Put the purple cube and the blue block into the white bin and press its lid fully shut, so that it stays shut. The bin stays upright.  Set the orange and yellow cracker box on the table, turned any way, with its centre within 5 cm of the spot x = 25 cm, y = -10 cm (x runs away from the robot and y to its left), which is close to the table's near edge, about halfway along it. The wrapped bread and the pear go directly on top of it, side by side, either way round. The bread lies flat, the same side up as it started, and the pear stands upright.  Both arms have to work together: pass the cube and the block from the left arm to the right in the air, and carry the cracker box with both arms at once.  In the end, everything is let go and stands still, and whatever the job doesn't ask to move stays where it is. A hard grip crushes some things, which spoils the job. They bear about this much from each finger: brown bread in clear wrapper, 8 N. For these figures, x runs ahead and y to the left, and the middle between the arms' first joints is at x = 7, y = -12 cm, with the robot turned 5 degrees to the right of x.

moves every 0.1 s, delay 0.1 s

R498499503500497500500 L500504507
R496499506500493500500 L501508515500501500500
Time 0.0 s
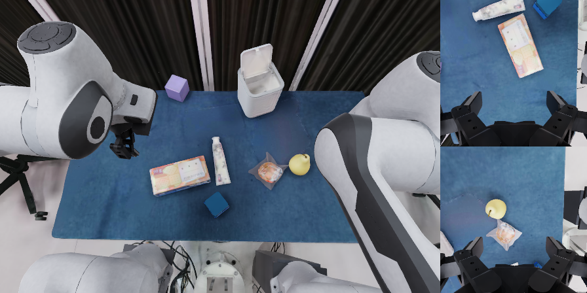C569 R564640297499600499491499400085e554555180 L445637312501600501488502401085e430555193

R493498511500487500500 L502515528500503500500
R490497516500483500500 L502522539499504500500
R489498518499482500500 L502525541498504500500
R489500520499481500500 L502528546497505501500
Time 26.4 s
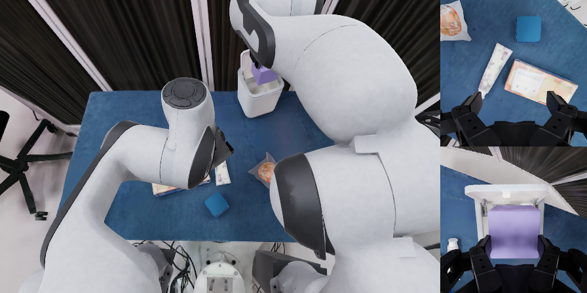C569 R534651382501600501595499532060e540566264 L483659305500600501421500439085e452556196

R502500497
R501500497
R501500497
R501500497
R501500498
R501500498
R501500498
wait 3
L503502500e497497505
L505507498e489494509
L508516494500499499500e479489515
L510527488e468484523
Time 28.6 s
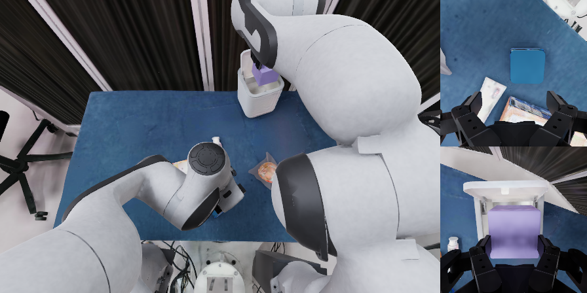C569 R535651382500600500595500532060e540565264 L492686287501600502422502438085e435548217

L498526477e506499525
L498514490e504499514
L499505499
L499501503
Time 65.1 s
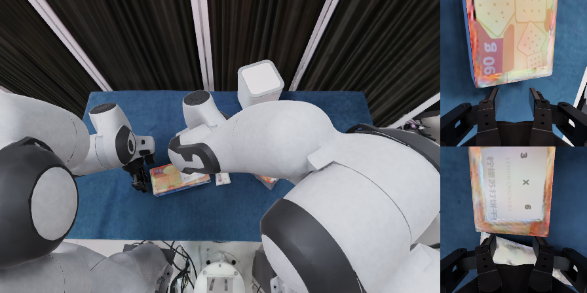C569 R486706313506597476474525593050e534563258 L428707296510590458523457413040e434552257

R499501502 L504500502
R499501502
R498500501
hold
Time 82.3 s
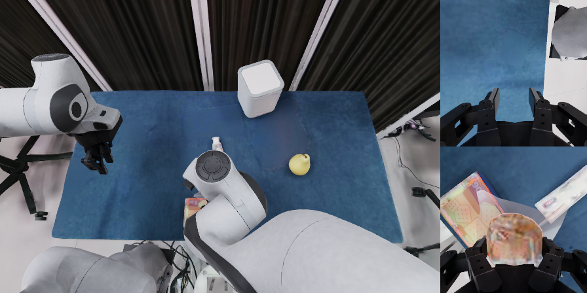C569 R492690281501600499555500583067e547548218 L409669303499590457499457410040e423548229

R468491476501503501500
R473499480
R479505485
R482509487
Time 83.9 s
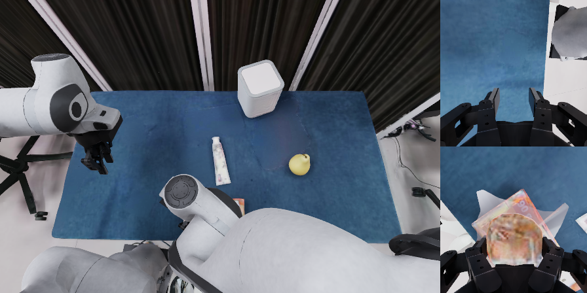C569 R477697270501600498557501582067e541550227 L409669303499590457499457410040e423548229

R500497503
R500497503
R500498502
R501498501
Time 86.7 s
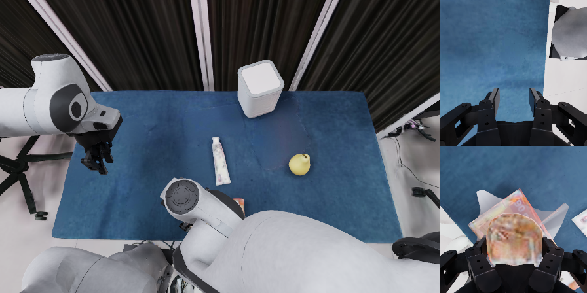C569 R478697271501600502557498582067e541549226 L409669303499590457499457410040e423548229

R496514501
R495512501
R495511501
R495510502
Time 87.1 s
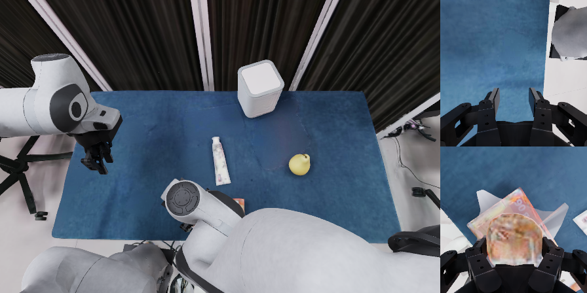C569 R478698271501600502557498582067e540550227 L409669303499590457499457410040e423548229

R495510502498500501513
R495509502498500501513
R496509501497500501512
R496507501
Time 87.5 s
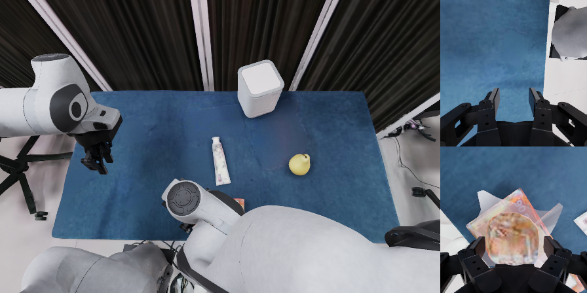C569 R478699271500600502557498582079e540550229 L409669303499590457499457410040e423548229

R496504501
R496501502
R498499501
R500498501
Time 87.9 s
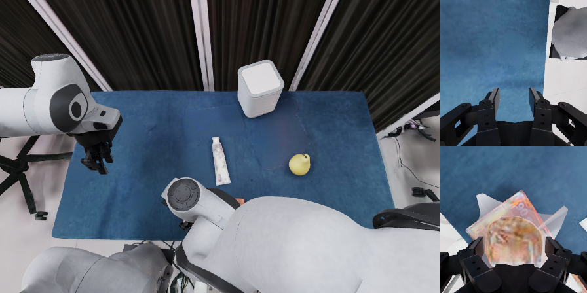C569 R477701271500600500558501581080e539551232 L409669303499590457499457410040e423548229

R502498500
R502498500
R502488500
R502478500
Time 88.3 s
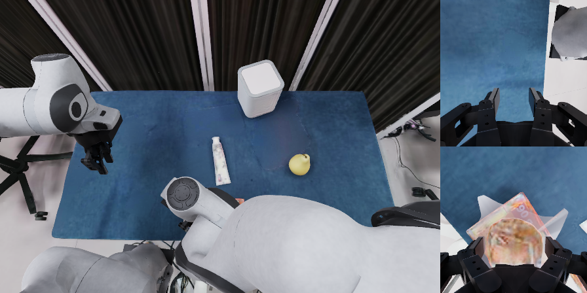C569 R477701271499600499557501582080e539551232 L409669303499590457499457410040e423548229

R506464501501501499496
R510451502
R523454507
R535461511
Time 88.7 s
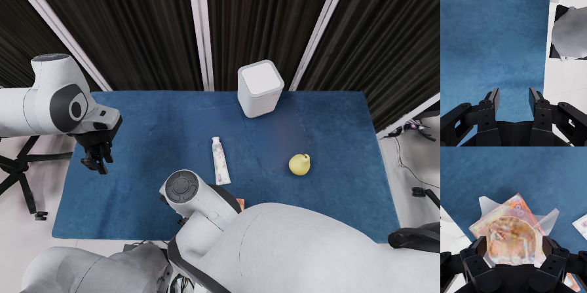C569 R477695273500600498557502582076e541549227 L409669303499590457499457410040e423548229

R541473511
R548482511
R550487511
R551488511
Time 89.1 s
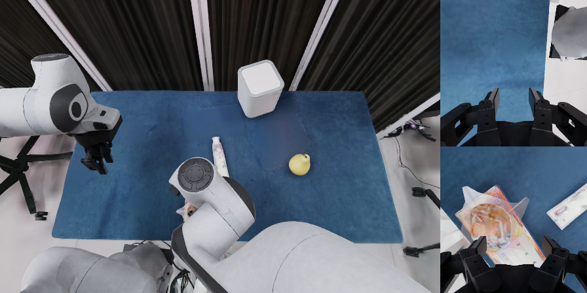C569 R487687279501600500556500583076e547548216 L409669303499590457499457410040e423548229

R540490507
R539489507
R539488507
R544487509
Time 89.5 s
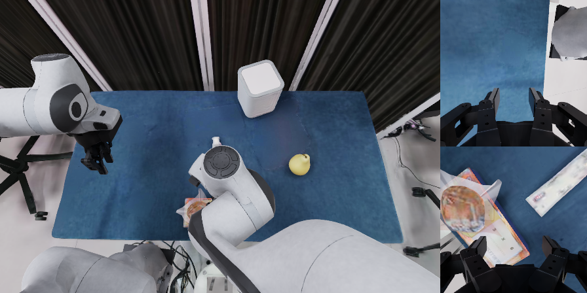C569 R499686284501600500556499583076e551547213 L409669303499590457499457410040e423548229

R537488506
R538487507
R540487508
R544487510
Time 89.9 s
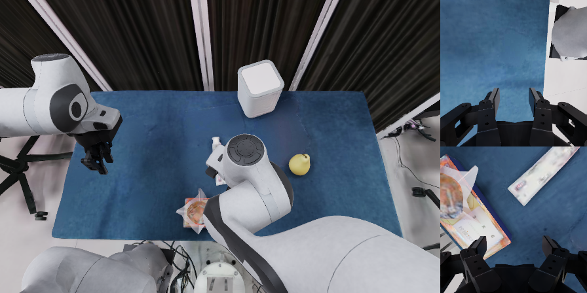C569 R510684289500600499557500582076e553547210 L409669303499590457499457410040e423548229

R538488507
R539489507
R540489508
R544488510
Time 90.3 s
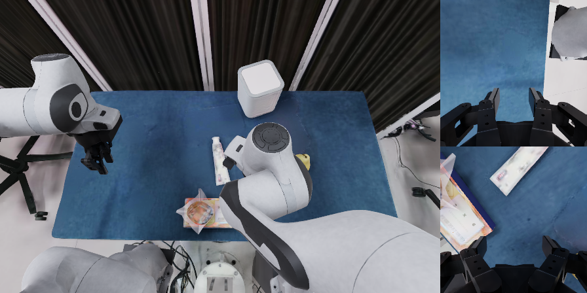C569 R521682294499600499558501582076e555547209 L409669303499590457499457410040e423548229

R537489506
R538488507
R538487509
R541486512
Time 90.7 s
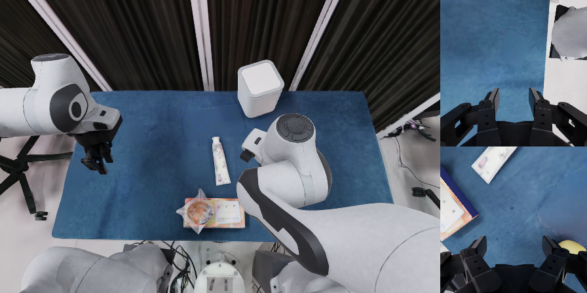C569 R532681298500600500558500582076e557547208 L409669303499590457499457410040e423548229

R533487509
R534487511
R535487512
R539486514
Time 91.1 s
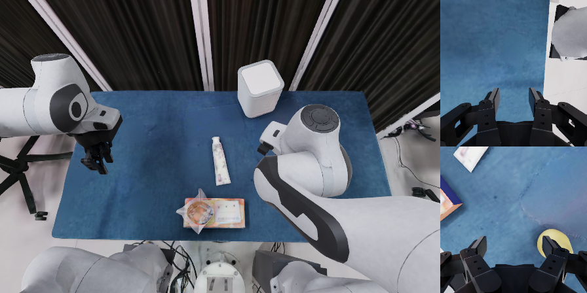C569 R543679303500600500558500582076e558547208 L409669303499590457499457410040e423548229

R529489510
R530491512
R531493513
R529495513
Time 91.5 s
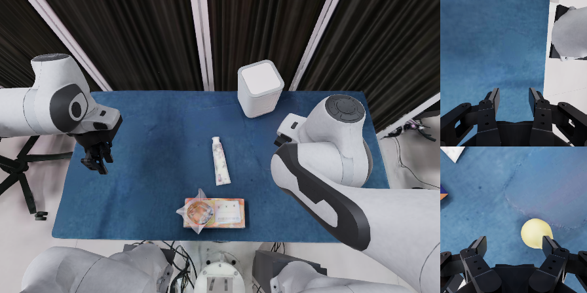C569 R553676307500600501558499582076e559547208 L409669303499590457499457410040e423548229

R529500513
R526505512
R522508511
R515507509
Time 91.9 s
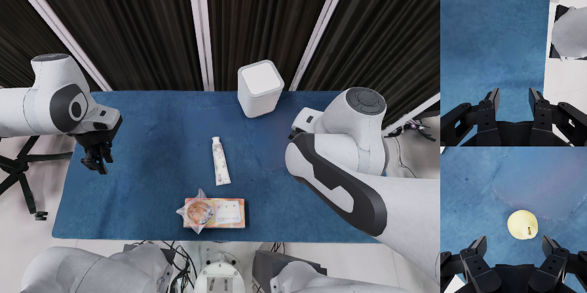C569 R563675310500600502558499582076e560547211 L409669302499590457499457410040e423548229

R510509508
R506510506
R504511505
R504511504
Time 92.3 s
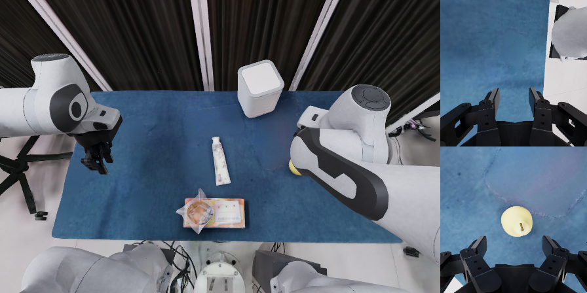C569 R566677312500600500558500581076e560547215 L409669302499590457499457410040e423548229

R504510504
R503510504
R502510503
R501508503
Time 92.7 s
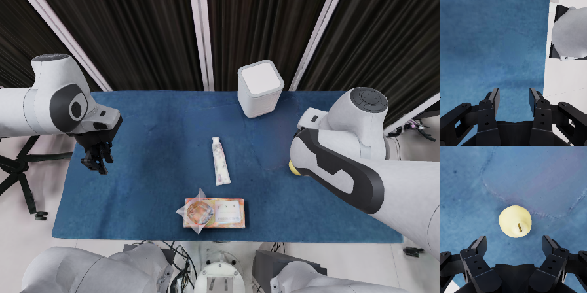C569 R567680312500600500558500582076e560547218 L409669302499590457499457410040e423548229

R500506502
R500503502
R500501502
R500500502
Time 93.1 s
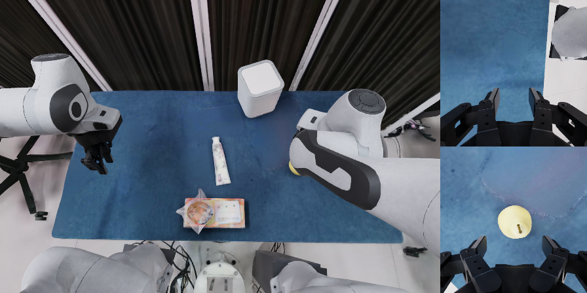C569 R568682313500600500558500582076e560547220 L409669302499590457499457410040e423548229

R500500502
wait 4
R500504502
R501507504
R501517504
R500525504
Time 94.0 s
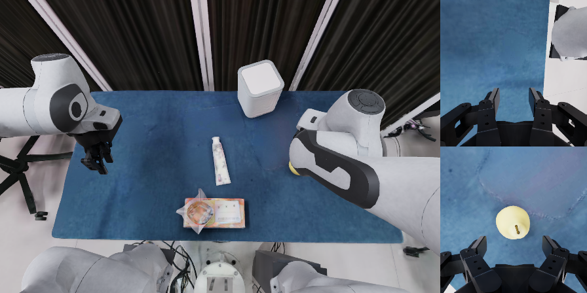C569 R568682313500600501558499582076e560547222 L409669303499590457499457410040e423548229

R499530502
R498532501
R498529500
R497524500
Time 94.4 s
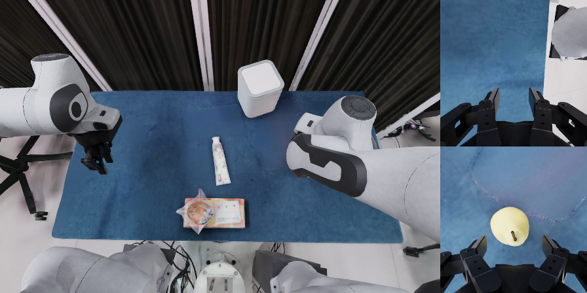C569 R569690314501600501557499582076e560548229 L409669303499590457499457410040e423548229

R496517500
R495511500
R495505501
R495501501
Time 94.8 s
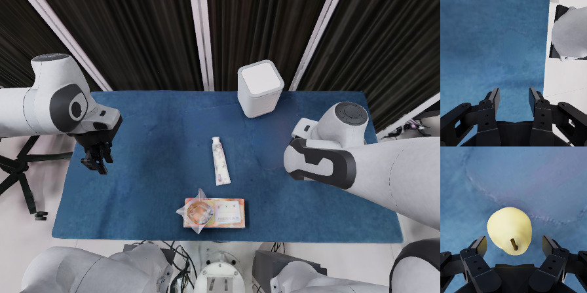C569 R569696314502600500557499582076e560550236 L409669303499590457499457410040e423548229

R494499501
R494499501
R494499501500501502460
R495499500500501502460
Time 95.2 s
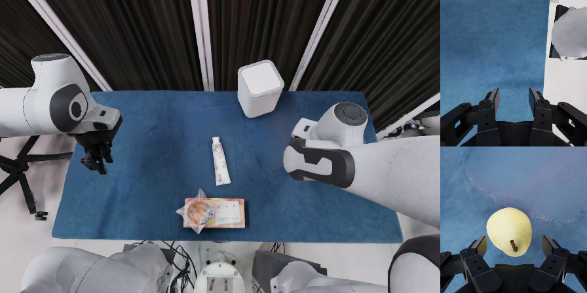C569 R569697314502600500557499582075e560550236 L409669303499590457499457410040e423548229

R496499500500501502460
R498499499500501501460
R499500498500500501460
R500501497499500500460
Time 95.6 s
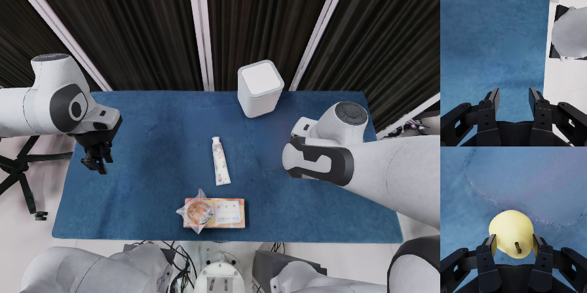C569 R568696315500600501557499582048e560550236 L409669303499590457499457410040e423548229

R500501497499500500460
R500501497
R500500498
R500500498
R500500498
R500491498
R500482498
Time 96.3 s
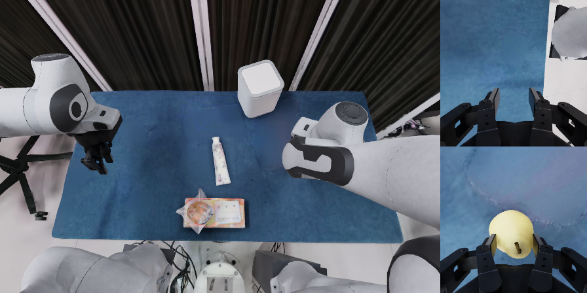C569 R568696315500600500557500582048e560550236 L409669303499590457499457410040e423548229

R500465498
R500448501
R496439499
R492437495504500499490
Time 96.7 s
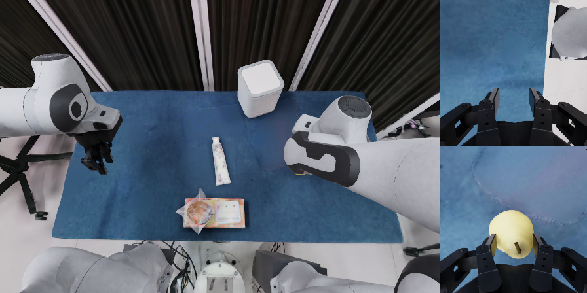C569 R567691314499600497557503582048e560549231 L409669303499590457499457410040e423548229

R481449486504500498490
R472463478504501497490
R465475471503501497490
R475485475502501496490
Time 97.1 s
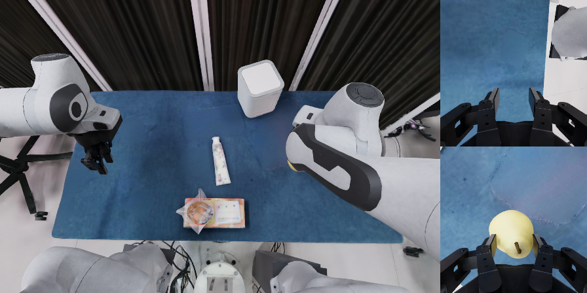C569 R561678312497600498557503582048e560547217 L409669303499590457499457410040e423548229

R475489474503501497490
R475491474503501497490
R470491471503502497490
R474491476503502497490
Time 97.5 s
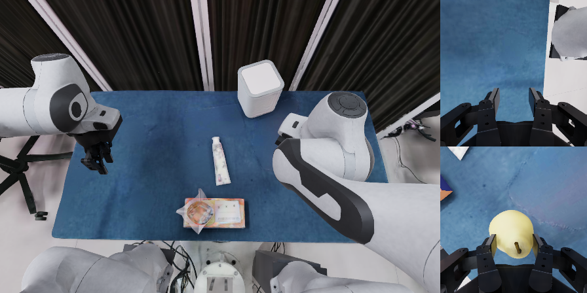C569 R552676305498600497556503583048e559547209 L409669303499590457499457410040e423548229

R472489475503502498490
R470489474504502499490
R465489471504503499490
R472490476504503499490
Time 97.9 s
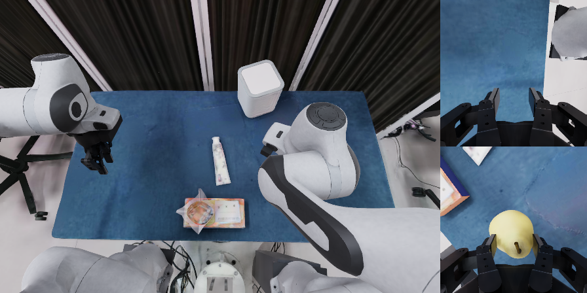C569 R544676299499600497555503583048e560548203 L409669303499590457499457410040e423548229

R471490475504503499490
R471491474503503500490
R467491472503503500490
R474492477503503499490
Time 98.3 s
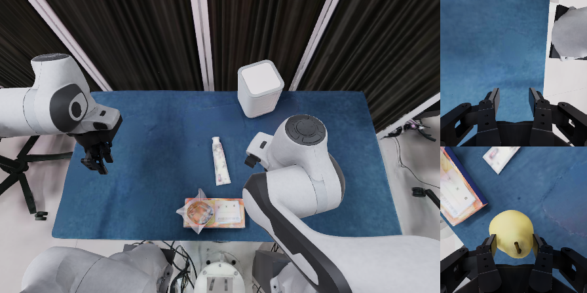C569 R532675291499600497555503583048e561549197 L409669303499590457499457410040e423548229

R473492476504503499490
R472492475504503499490
R468492473504503500490
R477492480504503500490
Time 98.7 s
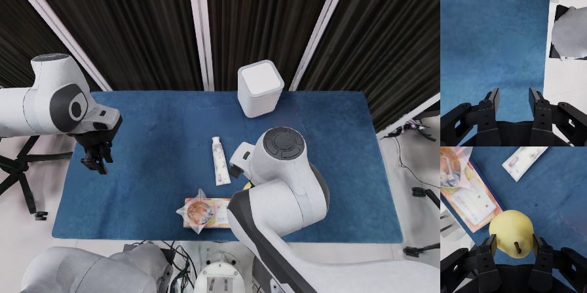C569 R522674284500600497555503583048e562550193 L409669303499590457499457410040e423548229

R476493479504503499490
R476494479504503499490
R477495480504503499490
R478500481504503500490
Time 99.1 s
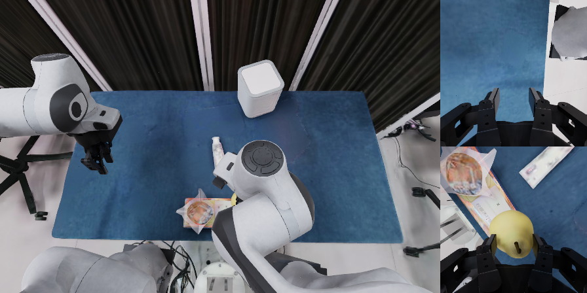C569 R512674278500600497555503583048e564551191 L409669303499590457499457410040e423548229

R482504484504503500490
R486506488504503500490
R491506493504503500490
R495509497504503500490
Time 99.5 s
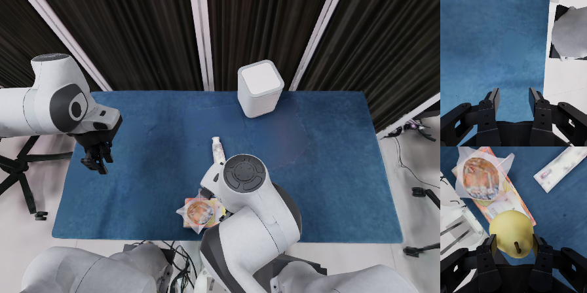C569 R506675272500600497555502584048e564551191 L409669303499590457499457410040e423548229

R497511500503503500490
R497512501503504500490
R497513501502504500490
R496512501502503500490
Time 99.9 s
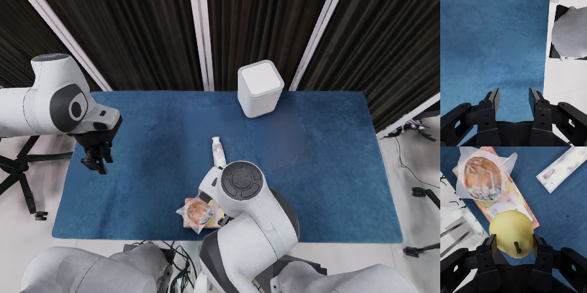C569 R505677271500600498555501583048e564551191 L409669303499590457499457410040e423548229

R496512502502503500490
R497512502502503500490
R497511502502503500490
R498508502502503500490
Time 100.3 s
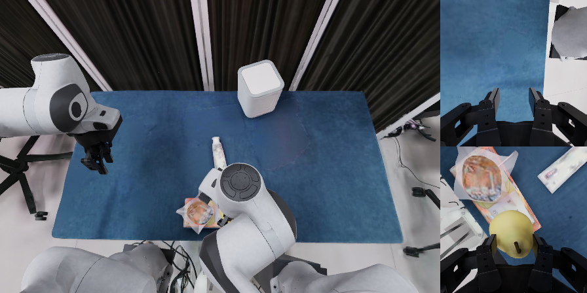C569 R505680271500600498555501583048e563550194 L409669303499590457499457410040e423548229

R498505502502503500490
R498503502503503500490
R497502503503503500490
R497502503503503500490
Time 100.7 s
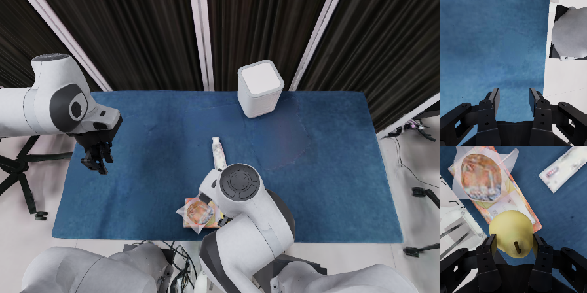C569 R505681271500600498556502583048e562550195 L409669303499590457499457410040e423548229

R499502502502502500490
R500502502
R501501502
R501501501
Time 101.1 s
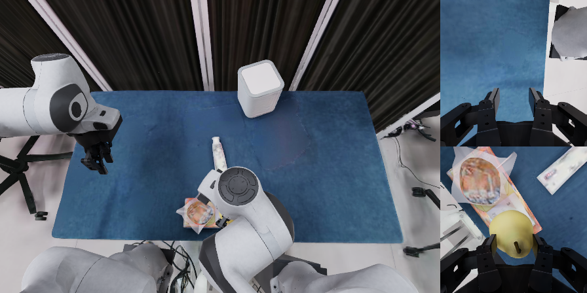C569 R504681271500600500557500582048e561550195 L409669303499590457499457410040e423548229

hold
hold
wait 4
R501503501
R500506501
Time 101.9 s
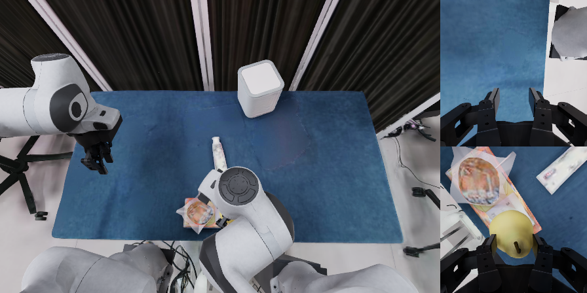C569 R504681271500600500558500582048e561550195 L409669303499590457499457410040e423548229

R500510500
R500512500
R500511500
R500509500
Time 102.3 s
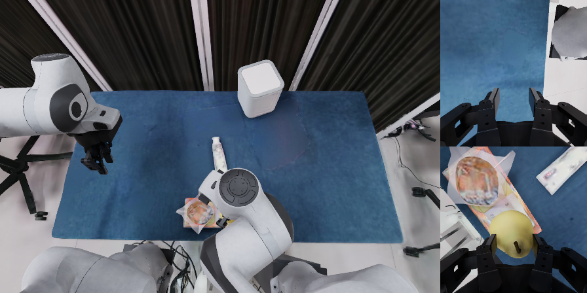C569 R504684271500600500557500582048e560549197 L409669303499590457499457410040e423548229

R500506500
R500503500
hold
hold
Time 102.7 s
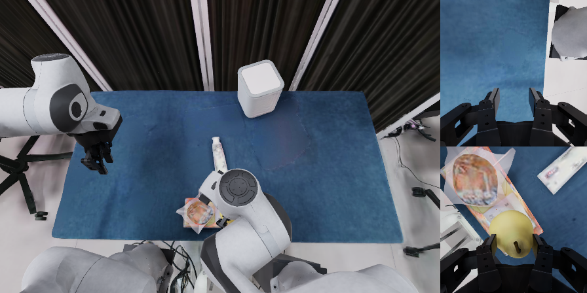C569 R505686271500600500558500582047e558549199 L409669303499590457499457410040e423548229

R500500500500500500523
R500500500500500500523
R500500500500500500523
R500500500500500500516
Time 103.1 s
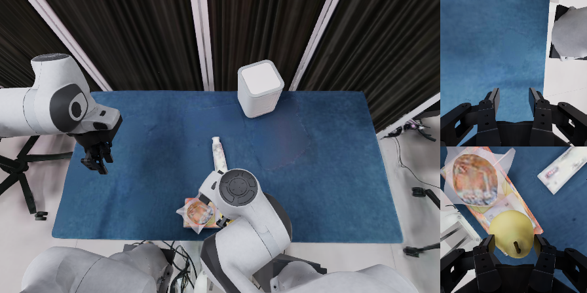C569 R505686271500600500558500582060e558549199 L409669303499590457499457410040e423548229

R500500500500500500505
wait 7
R500492500
R500484500
R502465500
R505446499
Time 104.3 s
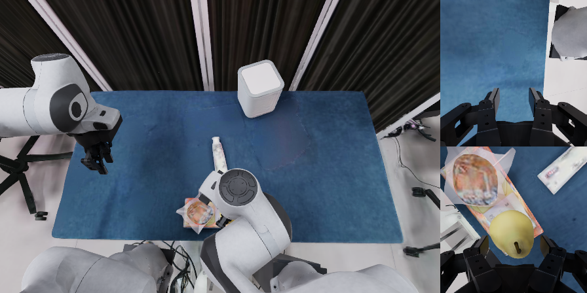C569 R504685271501600499558500582070e559549198 L409669303499590457499457410040e423548229

R519437499
R533436498503499501500
R548442503504498501500
R558448509504497500500
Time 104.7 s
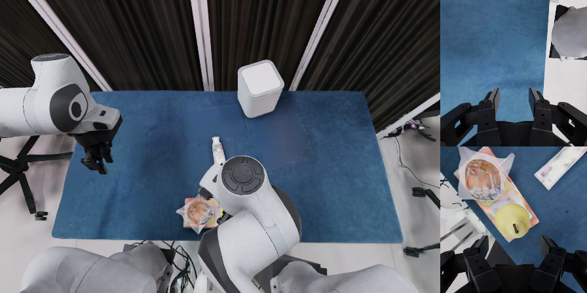C569 R507671271500600497559503581070e566553187 L409669303499590457499457410040e423548229

R558454519504498500500
R555459525503498500500
R547463529502498499500
R540465530501497498500e492501496
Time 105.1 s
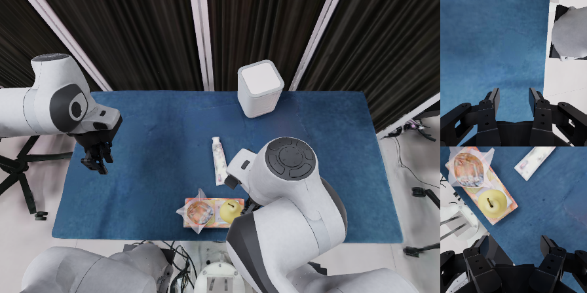C569 R521659277498600500559501580070e572560174 L409669303499590457499457410040e423548229

R532467529500497498500e490496504
R528470527500497497500
R524476523499497497500
R521481520498497497500
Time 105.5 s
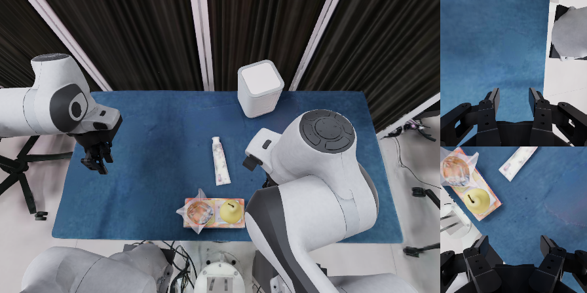C569 R530650285497600502559500580070e569560173 L409669303499590457499457410040e423548229

R518486515498497497500
R516489512498497497500
R513492508498497496500
R511494504498497496500
